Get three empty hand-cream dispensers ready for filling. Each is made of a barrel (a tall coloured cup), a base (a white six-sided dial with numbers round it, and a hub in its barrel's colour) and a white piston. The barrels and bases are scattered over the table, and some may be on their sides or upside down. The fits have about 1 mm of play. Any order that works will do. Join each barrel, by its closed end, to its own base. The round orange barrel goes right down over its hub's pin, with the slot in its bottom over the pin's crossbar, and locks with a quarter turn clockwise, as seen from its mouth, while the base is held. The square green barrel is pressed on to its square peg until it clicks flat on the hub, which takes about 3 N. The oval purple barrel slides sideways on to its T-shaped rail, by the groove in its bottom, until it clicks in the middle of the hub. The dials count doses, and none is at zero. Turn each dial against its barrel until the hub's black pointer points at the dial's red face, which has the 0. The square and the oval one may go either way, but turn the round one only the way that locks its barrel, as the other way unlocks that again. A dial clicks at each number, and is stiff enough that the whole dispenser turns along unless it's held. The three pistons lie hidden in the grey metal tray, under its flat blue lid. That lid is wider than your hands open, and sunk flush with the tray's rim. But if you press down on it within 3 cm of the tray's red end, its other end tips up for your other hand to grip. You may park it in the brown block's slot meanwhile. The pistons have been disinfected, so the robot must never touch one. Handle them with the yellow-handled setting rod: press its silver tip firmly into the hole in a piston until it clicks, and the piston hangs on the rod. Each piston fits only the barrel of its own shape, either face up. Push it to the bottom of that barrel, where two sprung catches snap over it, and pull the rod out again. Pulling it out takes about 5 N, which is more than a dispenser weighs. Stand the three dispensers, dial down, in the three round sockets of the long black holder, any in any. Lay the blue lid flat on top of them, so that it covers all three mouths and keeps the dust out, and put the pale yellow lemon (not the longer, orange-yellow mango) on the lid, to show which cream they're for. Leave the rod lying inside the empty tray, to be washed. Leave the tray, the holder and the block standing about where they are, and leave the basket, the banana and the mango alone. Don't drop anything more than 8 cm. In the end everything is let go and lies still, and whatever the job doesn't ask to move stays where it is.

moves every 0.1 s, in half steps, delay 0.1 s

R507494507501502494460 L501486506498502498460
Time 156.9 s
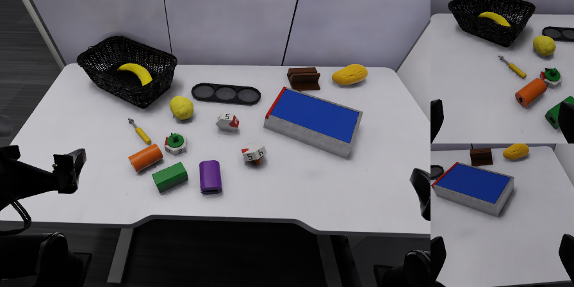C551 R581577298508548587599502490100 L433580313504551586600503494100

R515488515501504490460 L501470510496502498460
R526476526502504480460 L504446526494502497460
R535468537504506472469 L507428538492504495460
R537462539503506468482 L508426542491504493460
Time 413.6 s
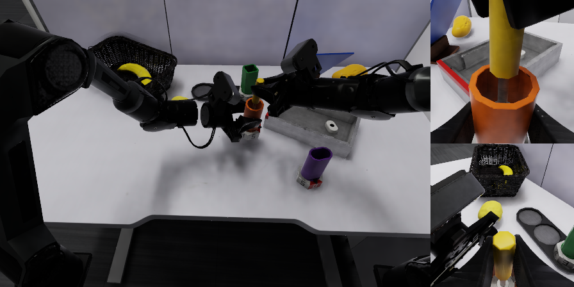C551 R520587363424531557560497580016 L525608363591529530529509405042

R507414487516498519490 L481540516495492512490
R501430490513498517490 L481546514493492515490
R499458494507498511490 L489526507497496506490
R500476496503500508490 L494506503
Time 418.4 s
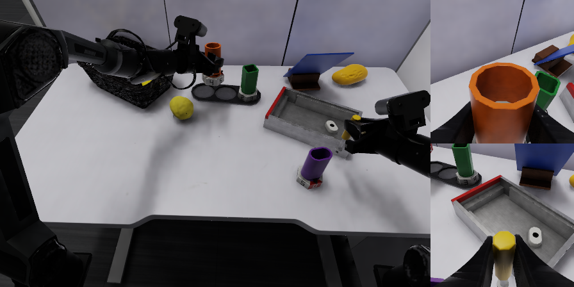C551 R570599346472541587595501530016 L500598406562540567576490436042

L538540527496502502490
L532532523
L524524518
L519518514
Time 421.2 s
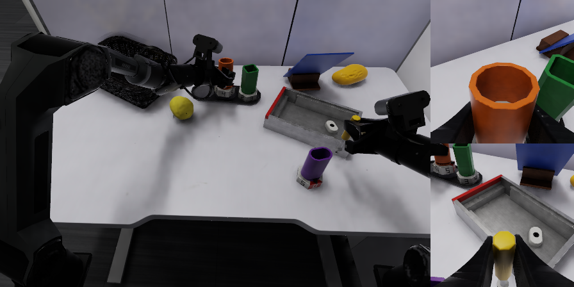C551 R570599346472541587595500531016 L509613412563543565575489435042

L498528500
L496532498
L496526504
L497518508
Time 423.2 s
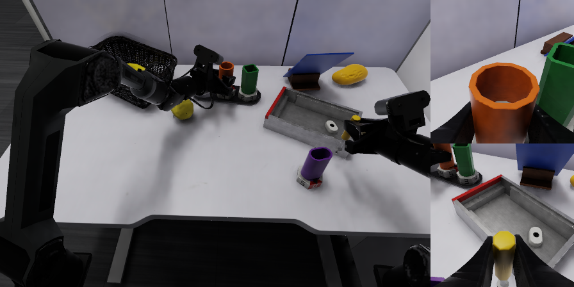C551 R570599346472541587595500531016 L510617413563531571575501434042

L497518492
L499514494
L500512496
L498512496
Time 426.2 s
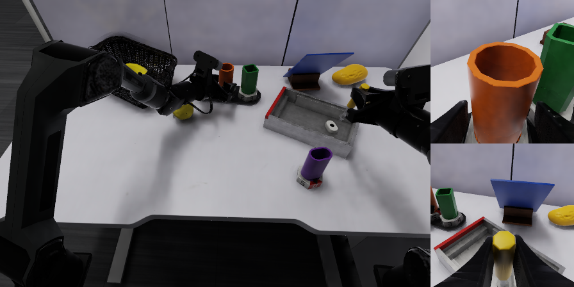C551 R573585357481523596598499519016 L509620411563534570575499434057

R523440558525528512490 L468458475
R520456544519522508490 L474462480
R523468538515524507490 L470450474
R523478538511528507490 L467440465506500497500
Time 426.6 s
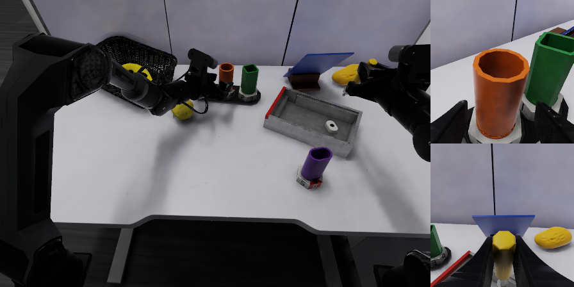C551 R576577366493511599600504507016 L505616407563533570575499434057

R521482536509526507490 L469442465506500497500
R525490534505530508490 L472434460508500497500
R525498532503530508490 L474432454508500497500
R520502528501528506490 L476436454508500497500
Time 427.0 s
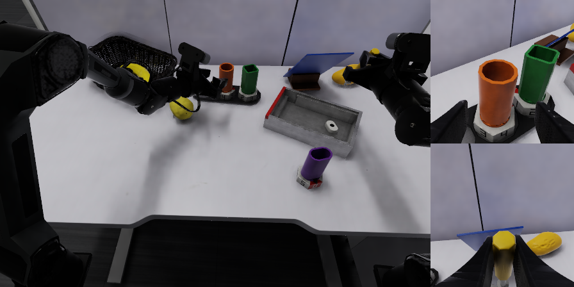C551 R579575371507509599599509493016 L501607400563532571575500434057

R520512522497532506490 L494442448508504495500
R518520519493534507490 L511448439508508495500
R515520515492530505490 L517460446508510495500
R513528507488528505490 L537468445508514495500
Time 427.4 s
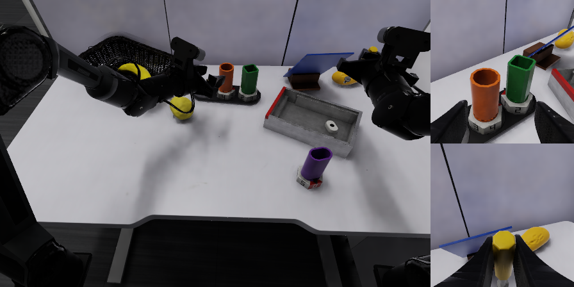C551 R582578376525513596595514474016 L500599390565529570573501432057

R508534503486526505490 L550476446506516496500
R504538502484526503490 L555480443506516497500
R502540498482524504490 L559482439506518496500
R497542492482522504490 L559482437506518496500
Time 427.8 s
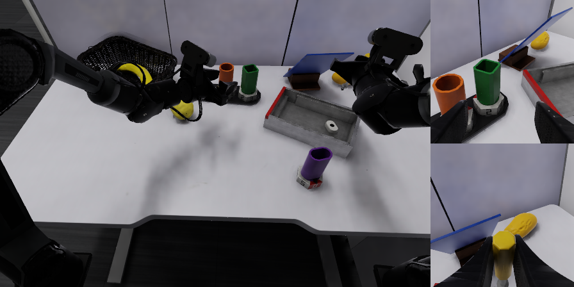C551 R582583376535521591591515462016 L508597382571528565567502426057

R495544490480522504490 L559482437503518494500
R495538490484516501490 L557482435504518496500
R497530490486512499490 L554482433504518496500
R497524490490510499490 L554484431504518496500
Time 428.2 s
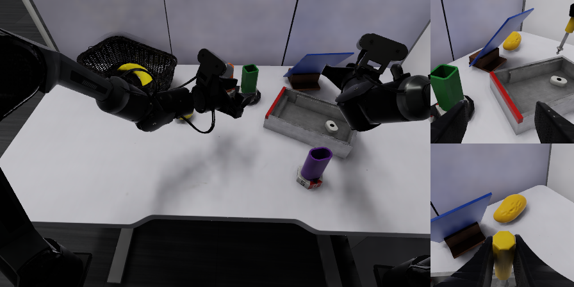C551 R581589375543531585586514452016 L518597370578527557558502419057

R499514494494506497490 L552484429503518494500
R502508496496504496490 L550484427503518494500
R504502498 L546482428503518494500
L544482426503518494500
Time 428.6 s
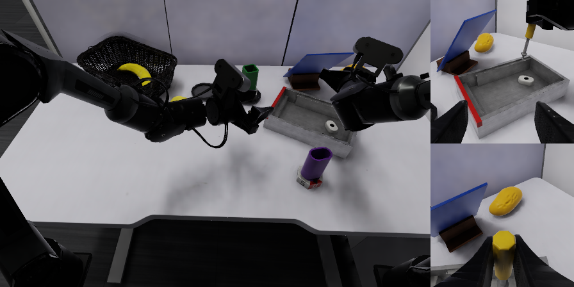C551 R580591374545534583585513449016 L527596358584526548549502413057

L542482424503520494500
L540484422503520494500
L540488422503520494500
L539492420504520496500
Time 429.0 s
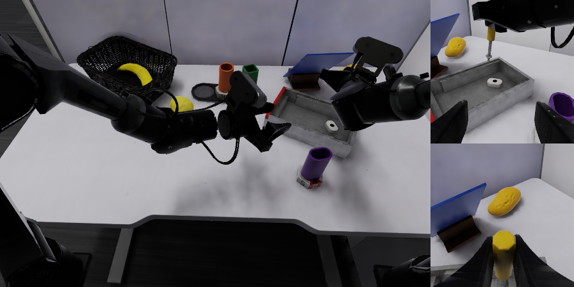C551 R581591374545534582585512448016 L534595345589524538538502408057

L534494431502516496500
L537514445500514500500
L538530457498512502500
L533534469496510502500
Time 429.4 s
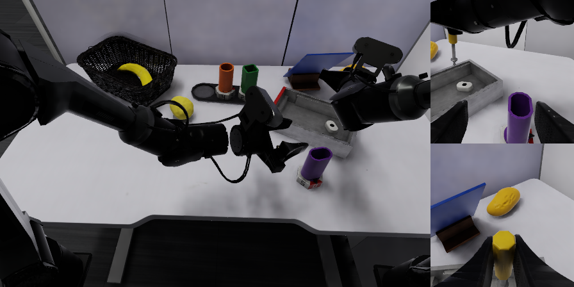C551 R581591374546534582585511448016 L540597333593524528528503404057

L529534483496506502500
L526528496
L524524500498502500500
L520518502
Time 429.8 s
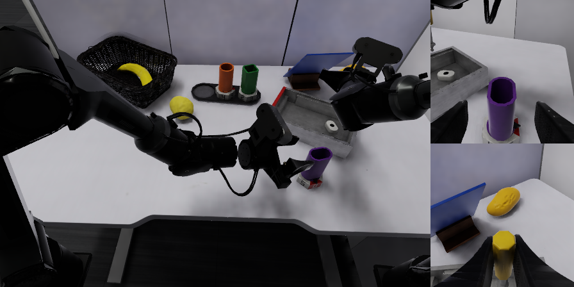C551 R581591374546534582585511448016 L545605329593529524524502403057

L518512502498502498500
L514508503
L512506505
L512506503498502498500
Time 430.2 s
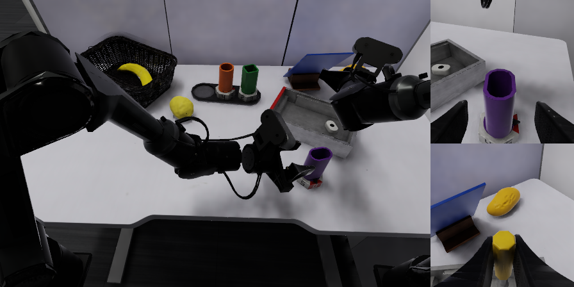C551 R581591374546534582585511448016 L546608329593530523524501403057

L514506501
L514508501
L512506501
L508500501
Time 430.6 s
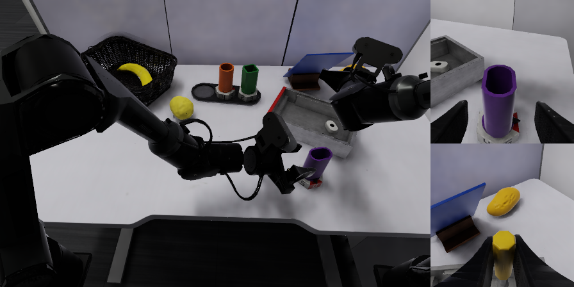C551 R581591374546534582585511448016 L547611329592531522523500403057

L508492501
L508490501
L508490501
L506490503
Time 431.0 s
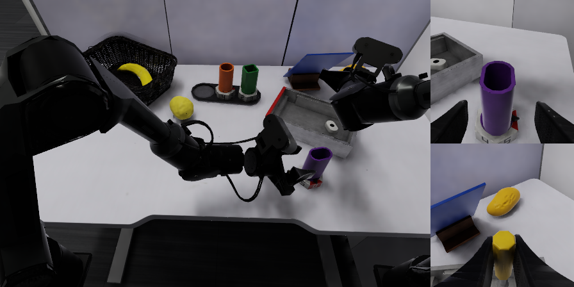C551 R581591374546534582585511448016 L547611329592531522523500403057

L504492504
L502496502
hold
hold
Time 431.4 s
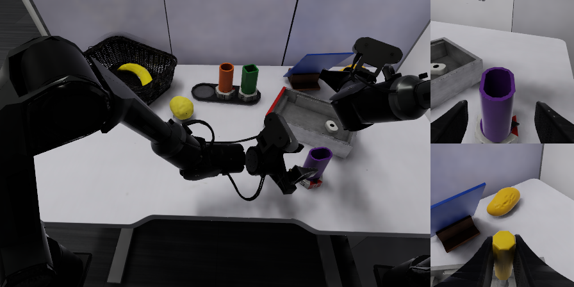C551 R581591374546534582585511448016 L548610329593529522523500403057

hold
L506504503
L515510507
L525518510
L531522509500500498500
L529522508
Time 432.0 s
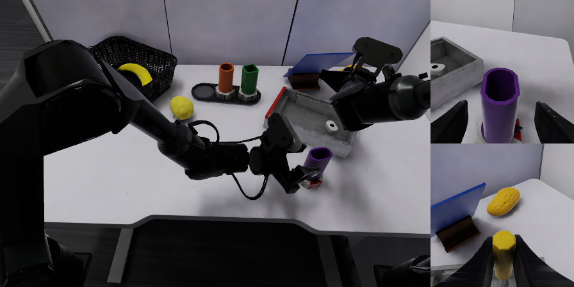C551 R581591374546534582585511448016 L552613331593529522523500403057

L525518506
L519514506
L516512505
L514512503
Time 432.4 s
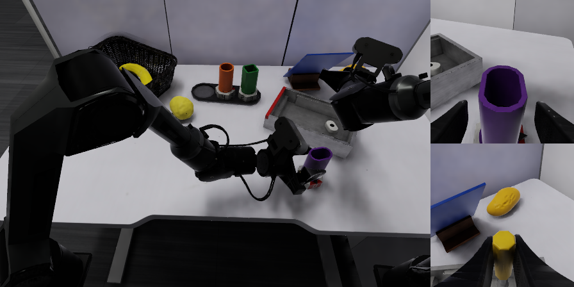C551 R581591374546534582585511448016 L555616332593529522523499403057

L512510501
L512510501
L512510501
L510508501
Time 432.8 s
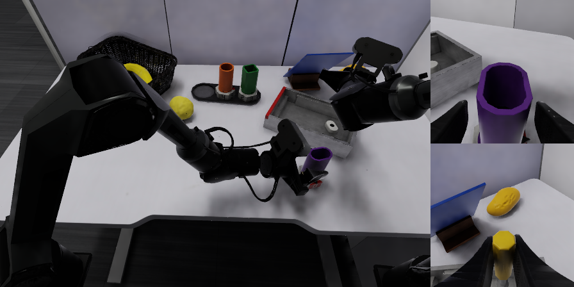C551 R581591374546534582585511448016 L557618332593529522523499403057

L506504501
hold
hold
hold
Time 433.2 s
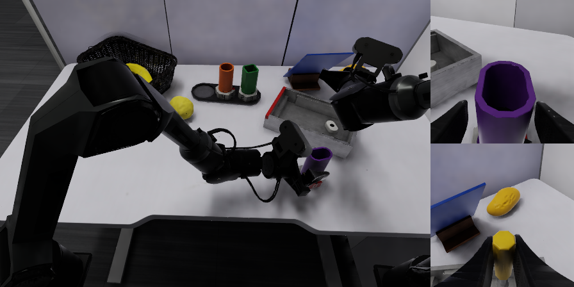C551 R581591374546534582585511448016 L558619333593529522523499403057

hold
L500498498502500498460
L500498498500500498460
L500500498500500500460
L498502500500500500467
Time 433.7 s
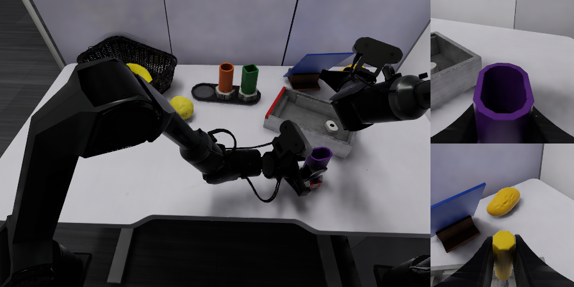C551 R581591374546534582585511448016 L558618333594528522523500403034

L500502500500500500467
L500500498500500500467
L500500500
L500502500
R500506500498500498490 L498492500
R500512500494500499490 L500484500
R500524500490500495490 L490468497498498502490
R498534500485500493490 L478454496
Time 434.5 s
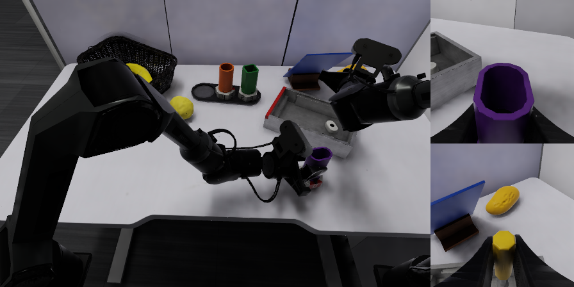C551 R581593374546535581585509448016 L558618333593529522523500403034

R498544500483500493490 L455448486496498504490
R498546500483500493490 L438448479494498504490
R498534500490500497490 L448460484
R498524500494498499490 L444474481496498504490
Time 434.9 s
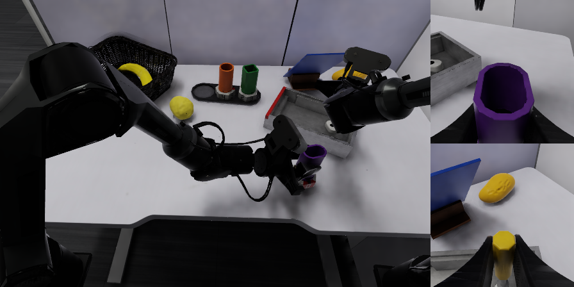C551 R581599374548540578585502447016 L551612329592533522524499403034

R498520500 L434482478497496506490
R498520500 L426486474495496506490
R498516500 L446486485
R500512498 L455488490498496500490
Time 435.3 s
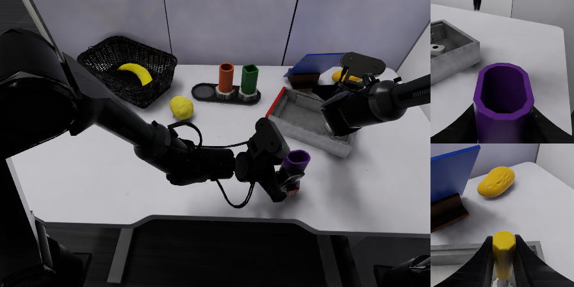C551 R580602374548541578585501447016 L539611324590538522525497403034

R500510498 L459488489498496500490
R502510496 L461486489498498500490
R502510496 L467484493
R502508496 L474482496500498498490
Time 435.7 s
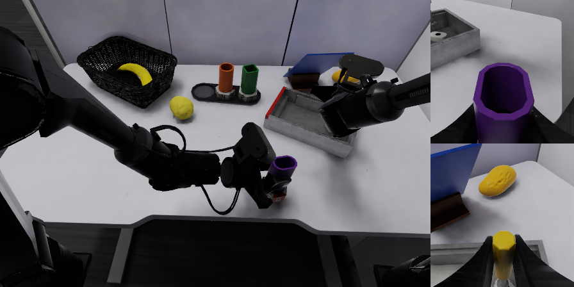C551 R580603375548541578585502447016 L534612322589541522526496404034

R502508496 L480484496
R503508494 L484484495500498498490
R503506494 L483486493
R502506496 L483488493
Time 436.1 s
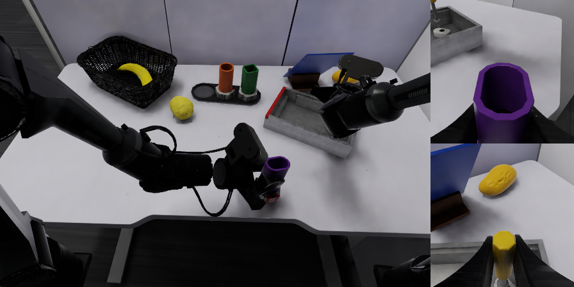C551 R580604374548541578585501447016 L530611321588541523527496404034

L482490496498498498490
L486488499
L492486503
L496486504
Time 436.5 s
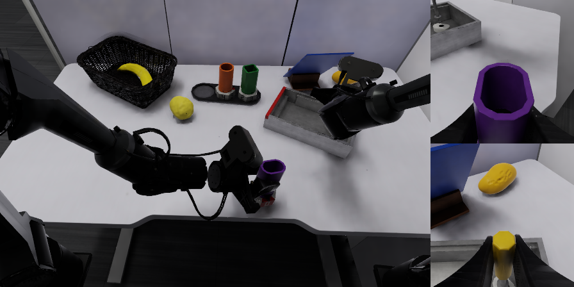C551 R580604374547541578585501448016 L528612320588543523527496404034

L498486504
L498486504
L498486502
L498488502
L500492500
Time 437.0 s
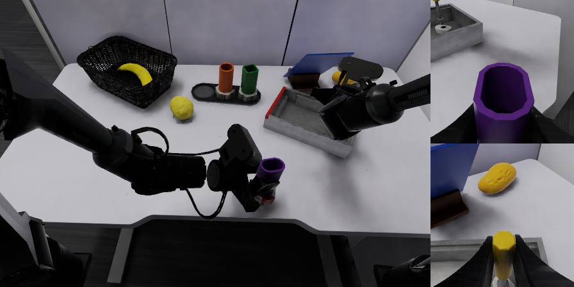C551 R580604374548541578585501448016 L528611320588542523528495404034

L500496500
hold
hold
R504500500
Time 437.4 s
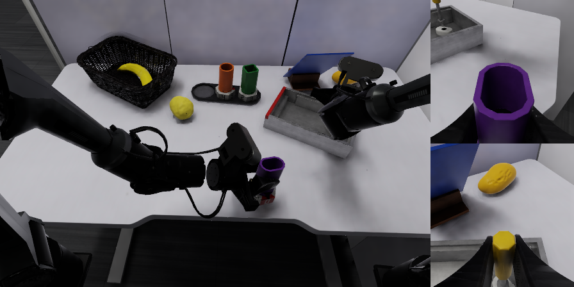C551 R580604374548541578585501448016 L528610320588541523528495404034

R506502499
R504506498498502500490
R504508498
R504512500
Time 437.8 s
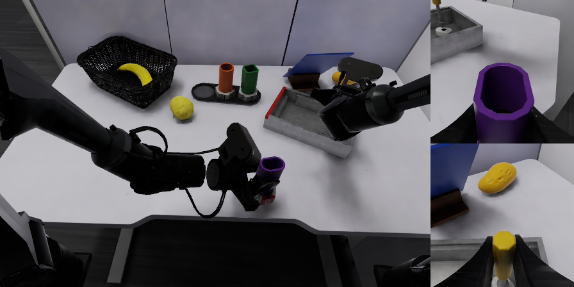C551 R580604374547541578585500448016 L528610320588541523528495404034

R504516500
R502518498
R500518500
R500514500
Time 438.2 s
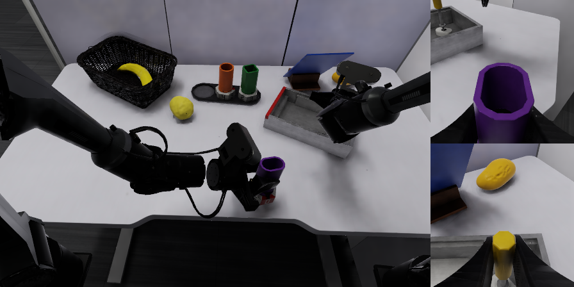C551 R581607374548542577585500447016 L528610320588541523528495404034

R500514500
R500514498
R498516498
R497520494
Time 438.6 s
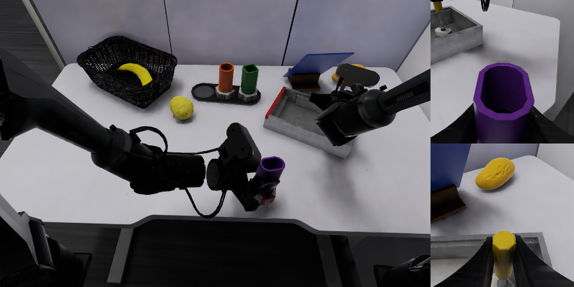C551 R581608374549540578585501447016 L528610320588541523528495404034

R495526492
R495526492
R495530492494498501490
R495532490492498503490
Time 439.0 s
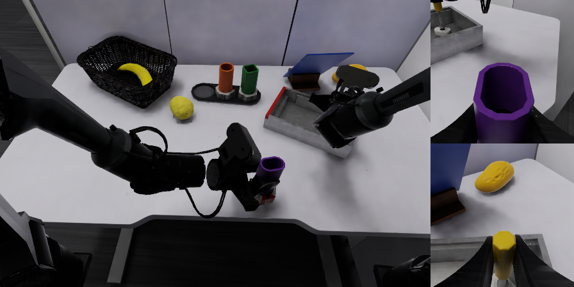C551 R581608374549538578584501446016 L528610320588541523528495404034

R495532490492498503490
R495526492492498503490
R495522492492498503490
R495522492492498503490
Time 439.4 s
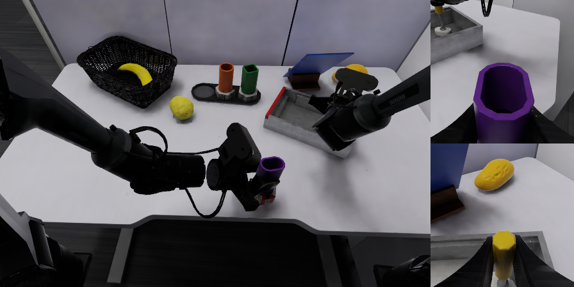C551 R581609374549538578584501446016 L528610320588541523528495404034

R495522492492498503490
R495522492492498503490
R495522492492498503490
R496520494492498503490
R496520494494498503490
R497510494494500503490 L501500508502502500490
R499500494494500503490 L502498518504504500490
R500478496492500503490 L497500538506510499490
R502454498494500501490 L497502554508514499490
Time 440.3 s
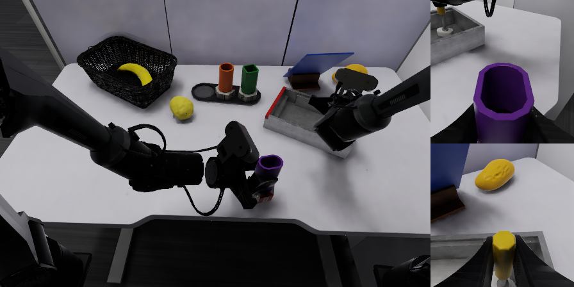C551 R581609373548540578585500447016 L527610323589541523526497404034

R500428504500498502490 L489510561508516501490
R499400512508498501490 L481514558508518501490
R500408518512500501490 L485514539504514502490
R498404522520496500490 L488512527502510502490
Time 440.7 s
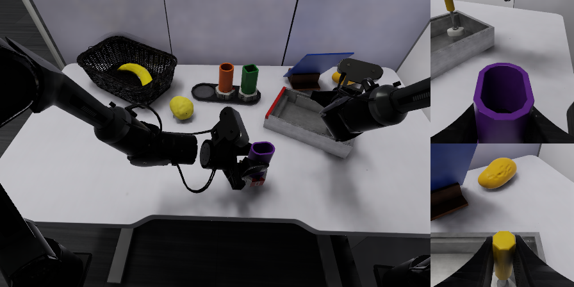C551 R580603372546543578586499449016 L524611332590540518519500402034

R494398527526492502490 L490510521502508502490
R496410524524494502490 L495508514
R488402529532488501490 L499506510
R481394532538484501490 L503504508
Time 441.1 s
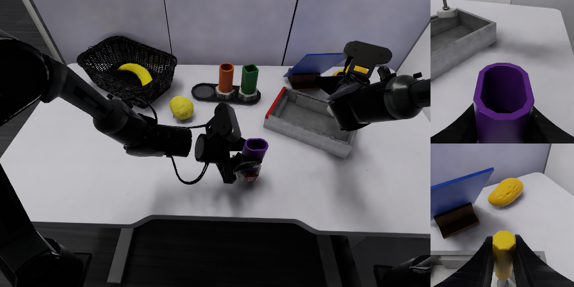C551 R578594375543537582588503453016 L522613334590541514515502401034

R484406527534486503490 L504502506
R480404522536482503490 L504502506
R474396520539478505490 L504502506
R479410516532484503490 L504502506
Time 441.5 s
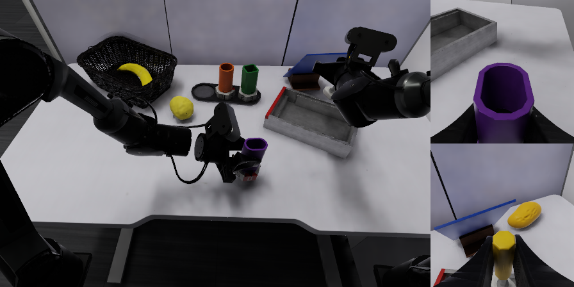C551 R573582379531523592593511465016 L522613335590540514515502401034

R475408510534480503490 L502500504
R468404507537476505490
R476414504531482505490
R468410499530478503490
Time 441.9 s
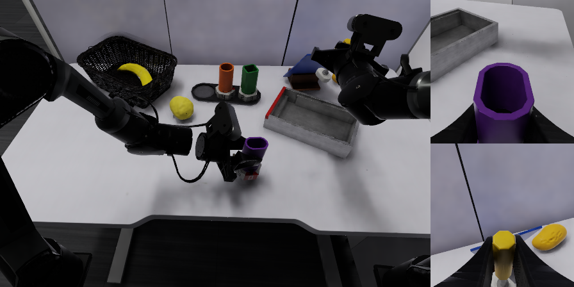C551 R568574381520513597596517478016 L522613335590540514515502401034

R461406493532474503490
R471418494528480504490
R465416489528476504490
R458412482530472503490
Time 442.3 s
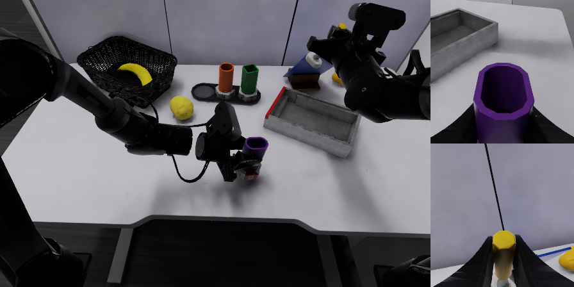C551 R561565380505501600598520495016 L522613335590540514515502401034

R468422483526476504490
R462420477526472504490
R455418470526468504490
R466428475522476504490
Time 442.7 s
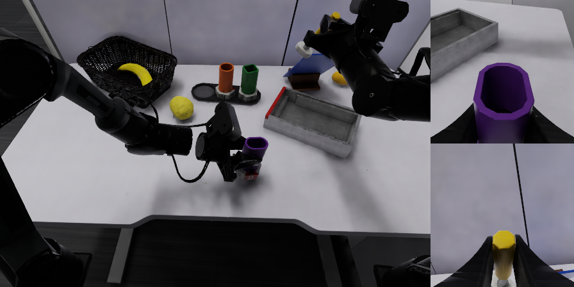C551 R554559378490493599597521511016 L522613335590540514515501401034

R459428467522472502490
R452430460522468500490
R463436465518474502490
R458440457518470500490
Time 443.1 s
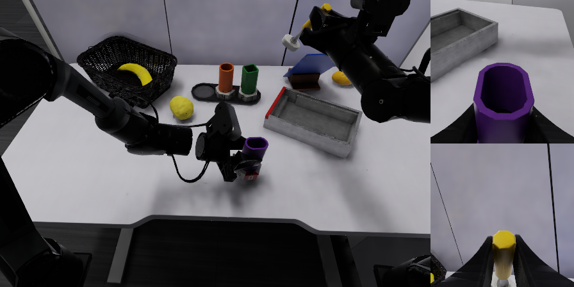C551 R546553373473487595594520529016 L522613335590540514515502401034

R453444448516466499490
R464448455516472499490
R460454449514470495490
R457460441511466493490
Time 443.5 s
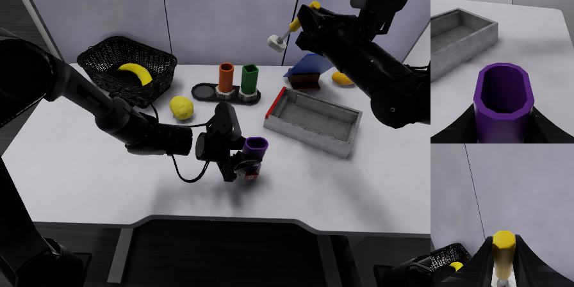C551 R538550367457485589587518545016 L522613335590540514515502401034

R466462451510472497490
R465470443507470493490
R462478435505468490490
R471478446505474492490
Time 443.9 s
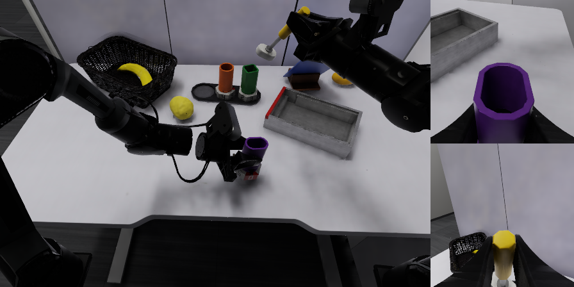C551 R531550359441488580579514560016 L522613335590540514515502401034

R471488442503474488490
R472496436499472486490
R481492447501478490490
R485504443499478484490
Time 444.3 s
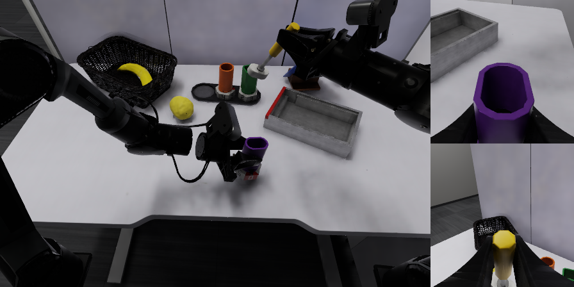C551 R525553350429497570569510571016 L522613335590540514515502401034

R487514439496478478490
R492506451497482484490
R496520454496484482490
R500530458496488482490
